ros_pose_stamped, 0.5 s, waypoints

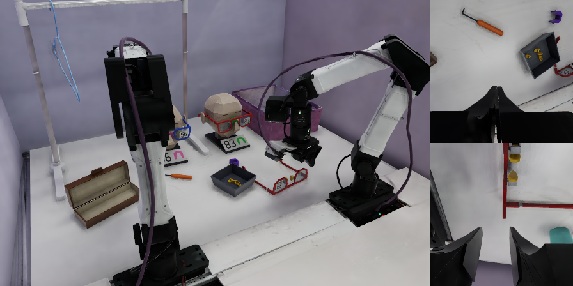R 144 -208 81, -7 -3 -100, 99 15 -8, 30. L 306 192 208, 34 -40 -85, -13 -92 38, 0. Camera -466 417 610, 78 -39 -49, -45 -89 1
right_pose: {position: {x: 0.1442, y: -0.2084, z: 0.0809}, orientation: {x: -0.651, y: -0.758, z: 0.037, w: 0.017}}
right_gripper: {position: 0.0296}
left_pose: {position: {x: 0.3064, y: 0.1916, z: 0.2075}, orientation: {x: 0.961, y: -0.027, z: 0.182, w: 0.204}}
left_gripper: {position: 0.0000}

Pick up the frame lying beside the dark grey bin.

right_pose: {position: {x: 0.1506, y: -0.2021, z: 0.0558}, orientation: {x: -0.658, y: -0.753, z: 0.022, w: 0.012}}
right_gripper: {position: 0.0303}
left_pose: {position: {x: 0.3065, y: 0.1916, z: 0.2075}, orientation: {x: 0.962, y: -0.026, z: 0.182, w: 0.203}}
